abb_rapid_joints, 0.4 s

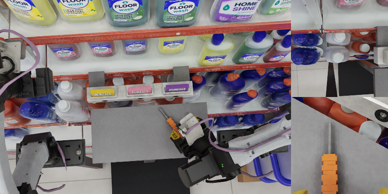R joints 112 73 22 -28 49 72, 50 -97 52, 65 40 -64, 55 -83 4, 51. L joints 5 55 76 -88 7 4, 168 303 269, 39 -9 -92, -3 -100 9, 94. Camera -84 22 1116, 22 -1 -98, -6 -100 0
T_ROB_R: MoveAbsJ [111.6,72.6,22.4,-28.1,49.1,71.6], vmax, fine, tool0;
T_ROB_R: g_MoveTo 50.7;
T_ROB_L: MoveAbsJ [4.5,55.1,75.8,-88.1,7.2,4.1], vmax, fine, tool0;
T_ROB_L: g_MoveTo 94.4;

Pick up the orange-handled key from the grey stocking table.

T_ROB_R: MoveAbsJ [106.5,78.8,19.1,-10.9,46.3,62.6], vmax, fine, tool0;
T_ROB_R: g_MoveTo 49.7;
T_ROB_L: MoveAbsJ [-13.6,50.2,63.0,-81.3,5.2,-19.4], vmax, fine, tool0;
